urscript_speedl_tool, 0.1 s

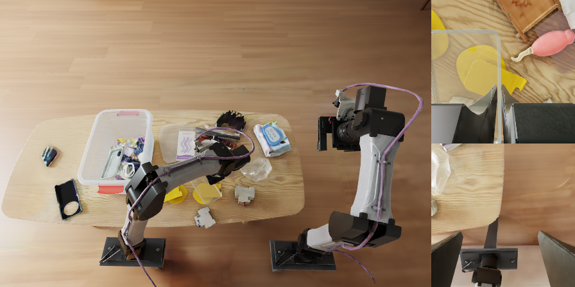R 379 659 400, 1 89 45, 100 0 -2, 87. L -17 863 383, -31 87 39, 85 6 53, 5. Camera 961, 0 85 53, 100 0 0

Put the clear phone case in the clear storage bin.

speedl(in_tool([0.000, 0.000, 0.000, 0.00, 0.00, 0.00]), a=5) # right
rq_move(0) # right
speedl(in_tool([0.164, -0.102, -0.105, -0.21, -0.01, 0.31]), a=5) # left
rq_move(255) # left
